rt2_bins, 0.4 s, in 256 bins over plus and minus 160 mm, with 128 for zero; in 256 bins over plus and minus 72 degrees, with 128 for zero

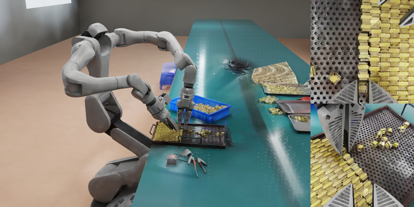R 497 -101 74, 36 51 -78, 88 -46 10, 29. L 512 20 36, -10 -10 -99, -97 -20 11, 15. Camera 949 -1673 815, -32 88 -34, 94 34 0

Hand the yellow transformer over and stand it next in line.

0 128 128 128 128 128 128 192 129 127 127 128 128 128 238
